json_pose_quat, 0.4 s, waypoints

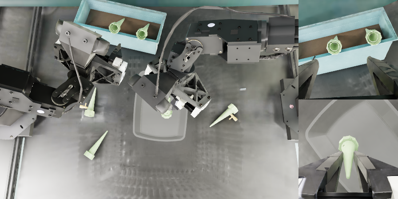R -17 -27 154, -37 19 -91, 69 72 -13, 12. L 122 123 215, 85 -26 -46, -36 -92 -14, 57. Camera -133 1 686, 23 4 -97, 2 -100 -3
{"right": {"position": [-0.017, -0.027, 0.154], "rotation": [0.215, -0.376, -0.901, -0.018], "gripper": 0.012}, "left": {"position": [0.122, 0.123, 0.215], "rotation": [0.036, 0.831, -0.196, 0.520], "gripper": 0.057}}

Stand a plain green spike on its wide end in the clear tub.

{"right": {"position": [-0.046, -0.011, 0.108], "rotation": [0.107, -0.364, -0.924, -0.043], "gripper": 0.000}, "left": {"position": [0.157, 0.134, 0.200], "rotation": [0.030, 0.936, -0.132, 0.324], "gripper": 0.058}}
